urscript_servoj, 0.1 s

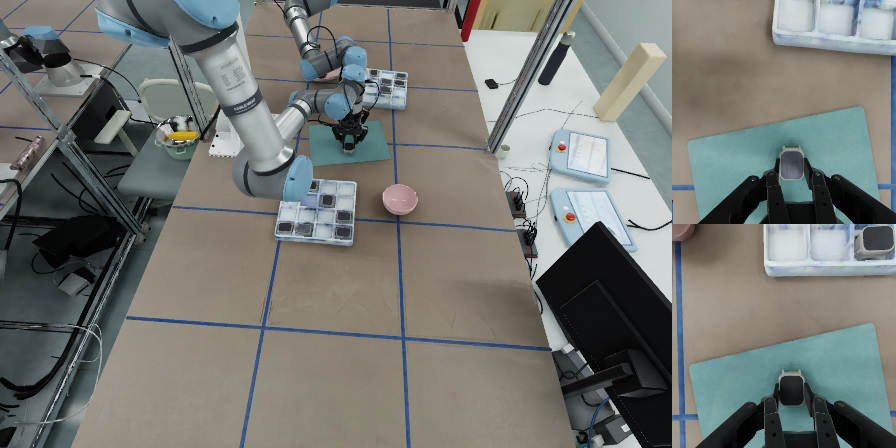R joints 27 -48 85 -86 107 162, 412 -63 30, -1 0 -100, -100 2 1, 39. L joints -27 -136 -81 -96 -108 -160, 418 44 29, 0 0 -100, 100 -1 0, 39. Camera 408 -1126 995, -2 57 -82, 100 6 2
servoj([0.4662, -0.8412, 1.4834, -1.5025, 1.8752, 2.8209]) # right
rq_move(143) # right
servoj([-0.4669, -2.3767, -1.4193, -1.6753, -1.8837, -2.7970]) # left
rq_move(143) # left

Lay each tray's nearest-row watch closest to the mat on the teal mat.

servoj([0.4685, -0.8416, 1.4954, -1.5147, 1.8767, 2.8192]) # right
rq_move(99) # right
servoj([-0.4690, -2.3735, -1.4319, -1.6652, -1.8852, -2.7954]) # left
rq_move(100) # left
